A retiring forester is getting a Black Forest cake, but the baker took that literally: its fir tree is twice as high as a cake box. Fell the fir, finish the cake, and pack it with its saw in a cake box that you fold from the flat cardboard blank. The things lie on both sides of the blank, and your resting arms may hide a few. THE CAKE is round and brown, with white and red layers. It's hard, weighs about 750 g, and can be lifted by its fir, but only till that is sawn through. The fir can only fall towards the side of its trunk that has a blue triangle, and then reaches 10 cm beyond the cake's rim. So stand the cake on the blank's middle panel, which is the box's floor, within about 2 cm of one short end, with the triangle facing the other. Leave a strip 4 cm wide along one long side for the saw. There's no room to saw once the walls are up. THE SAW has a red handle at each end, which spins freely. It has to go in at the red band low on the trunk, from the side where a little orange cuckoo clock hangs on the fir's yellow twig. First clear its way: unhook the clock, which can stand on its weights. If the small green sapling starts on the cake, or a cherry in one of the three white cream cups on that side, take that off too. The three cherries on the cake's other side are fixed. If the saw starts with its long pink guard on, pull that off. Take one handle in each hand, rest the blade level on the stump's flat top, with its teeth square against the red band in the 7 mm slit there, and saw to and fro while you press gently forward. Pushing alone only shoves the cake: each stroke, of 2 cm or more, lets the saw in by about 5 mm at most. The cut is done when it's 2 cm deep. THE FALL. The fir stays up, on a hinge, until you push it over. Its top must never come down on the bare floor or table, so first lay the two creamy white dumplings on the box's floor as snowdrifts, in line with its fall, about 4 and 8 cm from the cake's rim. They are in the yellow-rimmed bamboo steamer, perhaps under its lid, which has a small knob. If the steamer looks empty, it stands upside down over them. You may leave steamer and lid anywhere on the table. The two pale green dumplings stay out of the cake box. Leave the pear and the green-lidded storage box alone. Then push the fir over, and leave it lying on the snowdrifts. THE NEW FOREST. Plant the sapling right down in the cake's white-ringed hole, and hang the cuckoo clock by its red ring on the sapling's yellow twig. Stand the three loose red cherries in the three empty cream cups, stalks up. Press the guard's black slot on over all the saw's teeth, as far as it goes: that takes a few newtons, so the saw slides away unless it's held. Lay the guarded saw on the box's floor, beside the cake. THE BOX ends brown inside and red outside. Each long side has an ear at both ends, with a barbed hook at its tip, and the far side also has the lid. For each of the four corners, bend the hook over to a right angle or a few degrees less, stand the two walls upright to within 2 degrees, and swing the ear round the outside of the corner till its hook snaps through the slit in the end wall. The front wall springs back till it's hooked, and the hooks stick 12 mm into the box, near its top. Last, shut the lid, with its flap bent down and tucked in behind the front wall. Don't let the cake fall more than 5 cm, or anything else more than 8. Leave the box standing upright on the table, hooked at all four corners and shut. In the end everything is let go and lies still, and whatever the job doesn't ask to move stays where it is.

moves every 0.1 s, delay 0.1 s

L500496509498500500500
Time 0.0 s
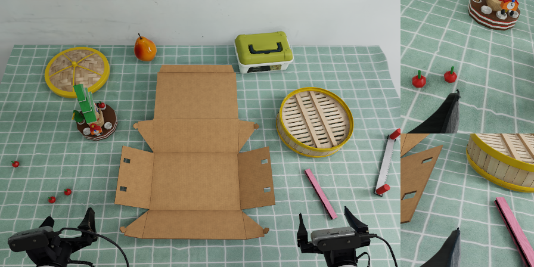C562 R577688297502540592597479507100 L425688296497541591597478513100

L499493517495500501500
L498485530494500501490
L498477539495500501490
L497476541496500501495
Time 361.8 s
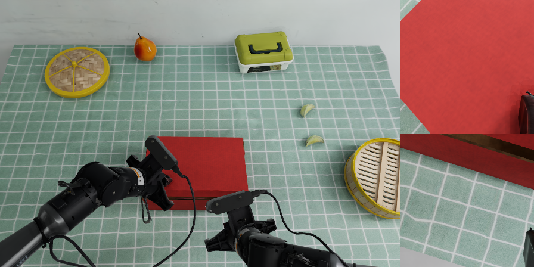C562 R521679288488591540596500529000 L484677314540586532563500422000

L500495504
L500496504
L500496503
L501496503
L501497503
L500497502
L500498502
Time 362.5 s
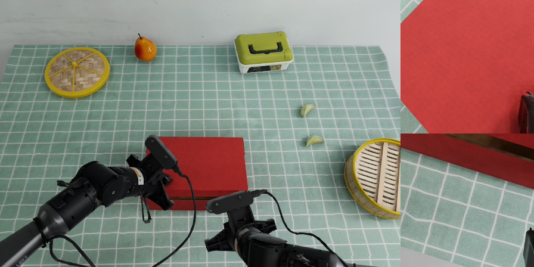C562 R521679288488591540596500529000 L484677314541585532563500422000

L500498501
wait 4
R501501508 L500500501
R501501515 L500501500
R501503524
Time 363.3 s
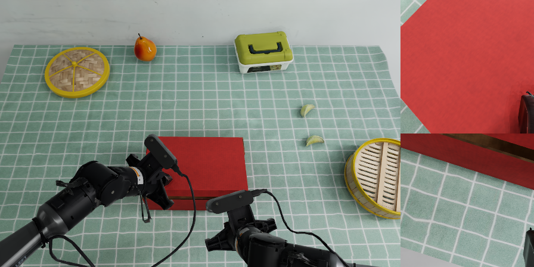C562 R522679289489591539596499529000 L484676314541585533563500422000

R498503530
R495504531
R494503530 L499501500
R493502525 L499502500
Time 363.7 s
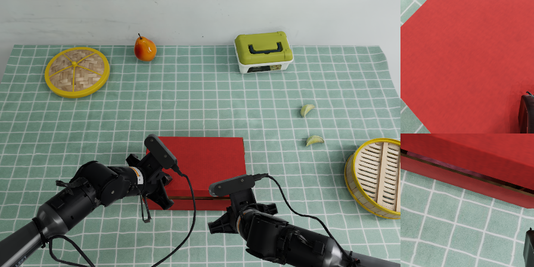C562 R523681297490592539596498529000 L484676314541585533563500422000

R494502520 L499502500
R494501516501500502500 L499502500
R494501515 L499503499
R494503510 L499506498
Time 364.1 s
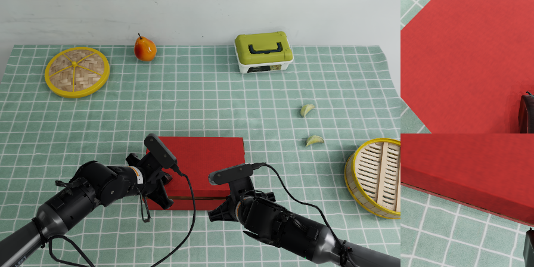C562 R523682303490592539596499529000 L484676315541585533563500422000

R494505506 L500509496
R494509504 L500511496
R495511504 L500511496
R496509504 L500511496
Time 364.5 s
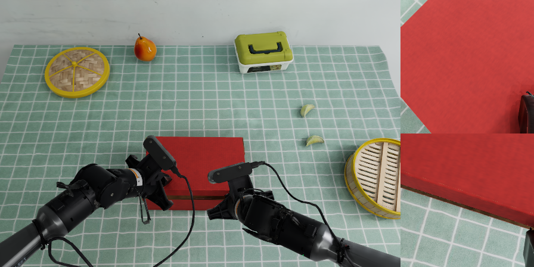C562 R522683304488592538596500529000 L484678315542584535564501423000

R496509503 L500513494
R497509503 L499515492497502502500
R497509503 L499517491497502502500
R497509502502500500500 L499519491497502503500
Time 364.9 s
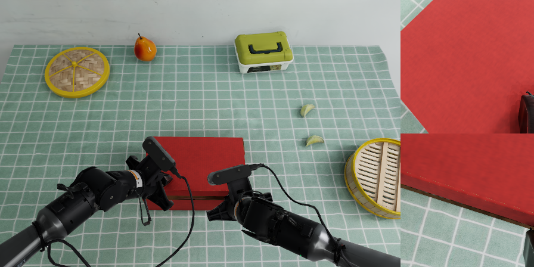C562 R522686303488592538596500529000 L484678315543582537564501423000

R496509502 L499521490496502503500
R496507503 L498519490496502504500
R496504503 L498517490495502504500
R496502503 L498515491495502504500
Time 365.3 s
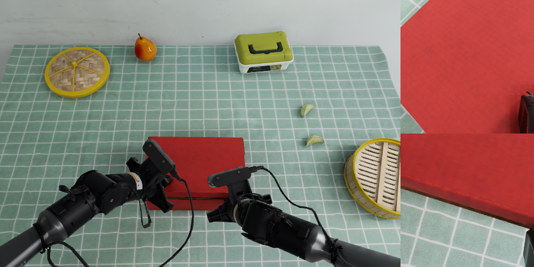C562 R523688303489591539596499528000 L485680315544582538564501423000

R497502503 L498515491495502504500
R497502503 L498515491495502504500
R497502503 L498515491495502504500
R497501502 L498514491495501503500
R497500502 L498513492496501503500
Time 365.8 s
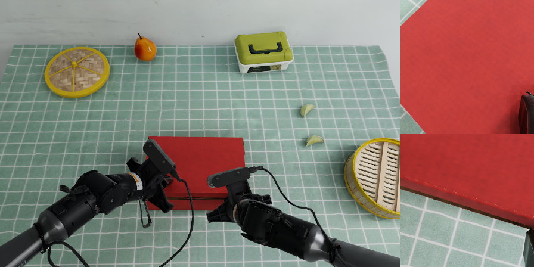C562 R522689303489591539596499528000 L485680315543582537563502423000

R497498502 L499510493496501503500
R498497502 L499508494497501502500
R499498501 L498505495
R499498501 L498502497
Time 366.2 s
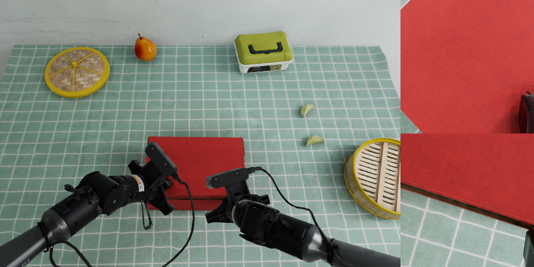C562 R522689303489591540596499529000 L485683314542583535563501422000

hold
hold
hold
R500497498 L499503499
R500496496 L499506499
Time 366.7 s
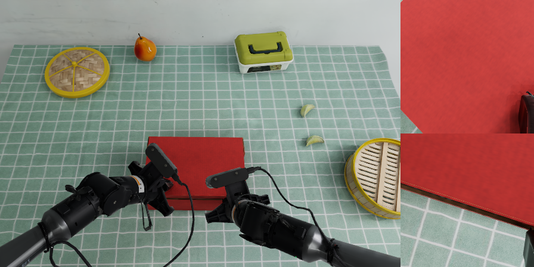C562 R521689304489591540596499529000 L484683313542584535562501422000

R500495493 L499509499
R502495492 L500508500
R504495491 L502506502
R505495491 L503502505503500499500
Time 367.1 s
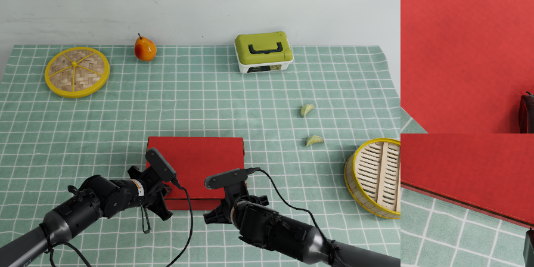C562 R520687303487591540596500529000 L483687311541586531562499422000

R505495490 L504501507503499498500
R505495490 L504500507503499498500
R505496491 L504500507504499498500
R505498494 L504498507504500498500
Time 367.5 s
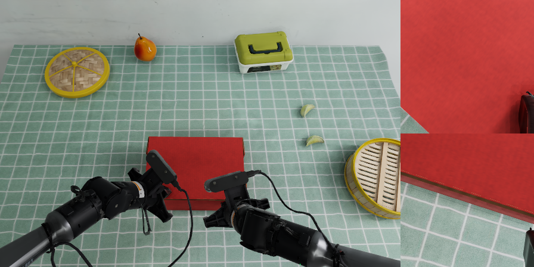C562 R520686300487591541596500530000 L483688310540586531562499422000

R505499496 L504497507504500498500
R505500496 L504497507504500498500
R505500496 L504497507503499498500
R505500497 L504498507503499498500
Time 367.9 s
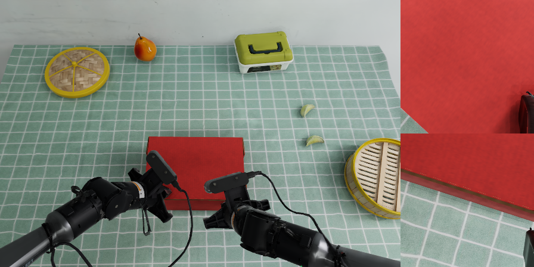C562 R520685300487591541596500529000 L483688310540586531562499421000

R504501498 L503497507503499498500
R503502498 L503497507503499498500
R502502498 L503498507503499498500
R502501499 L504497507503499498500
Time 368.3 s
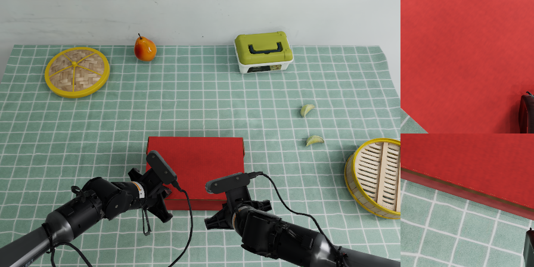C562 R521685300488591540596499529000 L483688310540586531562499421000

R501501499 L503497507503499498500
R501502499 L503497507503499498500
R501502499 L503498507503499498500
L504497507503499498500
L503497507503499498500
L503497507503499498500
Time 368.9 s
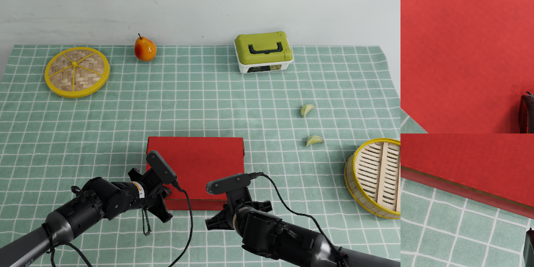C562 R522685299489591540596499529000 L483688310540586531562499421000

L503498507503499498500
R505498502500500500514 L503491507503499498500
R510496504501500501507 L503484507503499498500
R519492506503500502506 L499480507504498498514
R526490508505500503500 L496477508505496497506
R532487510507500504514 L486473510508492495506
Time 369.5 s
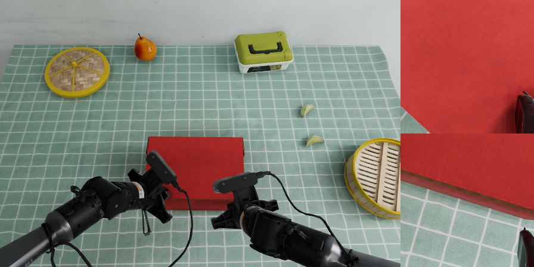C562 R526683300488590542596500528010 L482688309539587529562498422006

R534484512508500504512 L478470512510488493505
R524487510507499503506 L482472513511490493505
R524487510508499503512 L477471513512488493514
R527486510509500504512 L470469513513485493513
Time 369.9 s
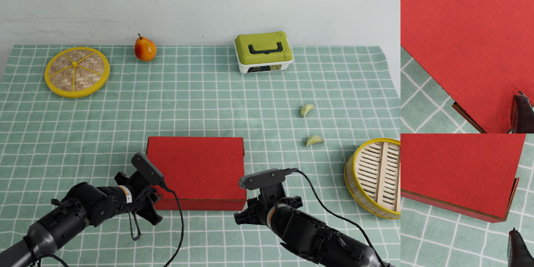C562 R537679302486587548596501527026 L476685308538586534569499427015

R523487509508500504506 L472469513513486493506
R525486508508500504513 L470468513513485493514
R528485509510501504513 L466467511514483493514
R523487507509501503506 L472470511513486493506
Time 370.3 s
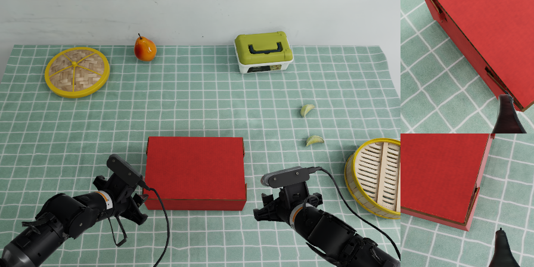C562 R547675305484582555597503525044 L466681308535583544579500438034

R525485507510501502513 L470469510514485493513
R529483507512502503513 L466468509515483494513
R522486506510502502506 L473470509514486494506
R519486506510502502510 L471469509514485495513
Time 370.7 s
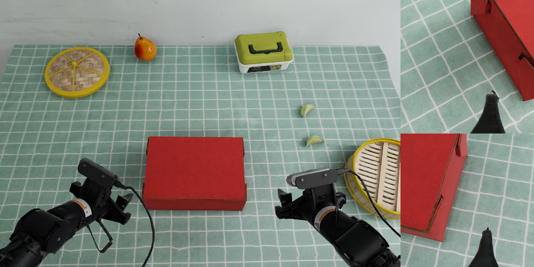C562 R557671306484575564598503521059 L455677308530578555588501452049

R518485506511502502510 L469468508514484495512
R515488505509502501505 L474470507513486495506
R510489504508501501507 L476471507513487496512
R508490505507501500507 L478471507513489497512
